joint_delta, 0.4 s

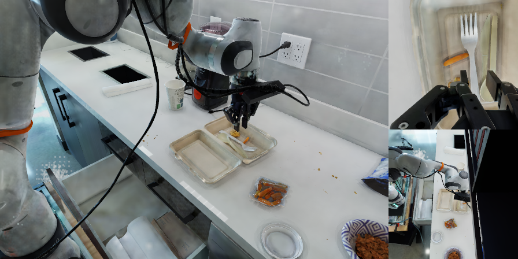R joints -15 24 9 -104 -8 130 -78, 648 -86 79, 3 -5 -100, -97 25 -4, 31. Camera 32 -481 576, 57 58 -58, 71 -70 0

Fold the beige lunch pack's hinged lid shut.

R560364476308334563688499
